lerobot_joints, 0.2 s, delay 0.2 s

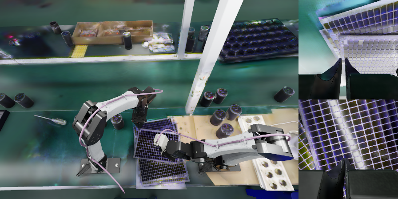R joints 84 72 23 4 13 12, 61 -21 31, 30 66 -69, 91 -41 1, 0. L joints -43 102 73 -62 0 -33, 198 103 67, -1 1 -100, -16 -99 -1, 5. Camera -154 38 892, 54 1 -84, -1 -100 -2
{"right_j1.pos": 83.9, "right_j2.pos": 72.3, "right_j3.pos": 23.5, "right_j4.pos": 4.0, "right_j5.pos": 13.3, "right_j6.pos": 12.5, "right_grip.pos": 0, "left_j1.pos": -42.8, "left_j2.pos": 101.7, "left_j3.pos": 73.4, "left_j4.pos": -62.3, "left_j5.pos": -0.1, "left_j6.pos": -33.4, "left_grip.pos": 6}

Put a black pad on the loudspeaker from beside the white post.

{"right_j1.pos": 83.8, "right_j2.pos": 73.3, "right_j3.pos": 22.9, "right_j4.pos": 3.1, "right_j5.pos": 12.7, "right_j6.pos": 13.0, "right_grip.pos": 0, "left_j1.pos": -36.8, "left_j2.pos": 96.8, "left_j3.pos": 82.9, "left_j4.pos": -77.0, "left_j5.pos": -0.1, "left_j6.pos": -27.5, "left_grip.pos": 0}
